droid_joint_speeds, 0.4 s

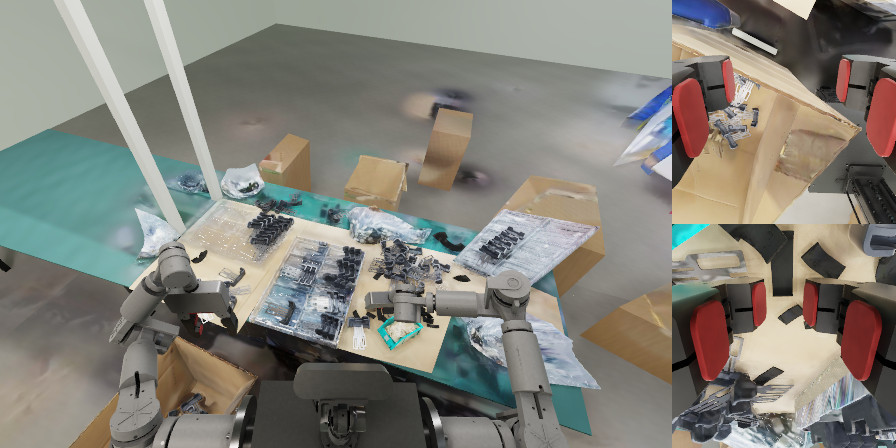R joints 7 83 -20 -87 -104 -68 82, 559 -204 30, 37 2 -93, -5 100 0, 47. L joints -148 -61 125 -111 -73 133 -66, 380 432 157, -1 -1 -100, 1 -100 1, 106. Camera -116 28 1238, 70 -2 -71, 0 -100 3

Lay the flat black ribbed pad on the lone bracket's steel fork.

[-0.07, 0.01, -0.04, 0.02, -0.08, 0.05, 0.03, 0.75, 0.00, 0.00, 0.00, 0.00, 0.00, 0.00, 0.00, 0.00]
